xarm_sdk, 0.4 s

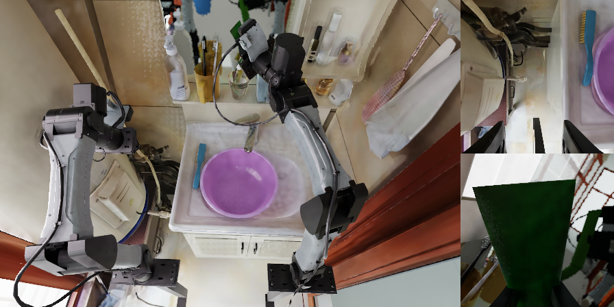R 496 -42 515, 84 54 5, 46 -75 48, 22. L 284 280 317, 45 -2 -89, 1 -100 3, 42. Camera -121 -35 873, 57 3 -82, 4 -100 -1
right.set_servo_cartesian([495.9, -41.7, 514.6, 83.9, -61.3, 128.2])
right.set_gripper_position(194)
left.set_servo_cartesian([284.2, 279.5, 317.4, 178.3, -26.5, 1.2])
left.set_gripper_position(365)

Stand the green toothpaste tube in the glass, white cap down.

right.set_servo_cartesian([495.9, -41.7, 514.6, 84.0, -61.3, 128.1])
right.set_gripper_position(143)
left.set_servo_cartesian([278.7, 284.4, 318.8, 179.8, -27.5, 0.1])
left.set_gripper_position(369)
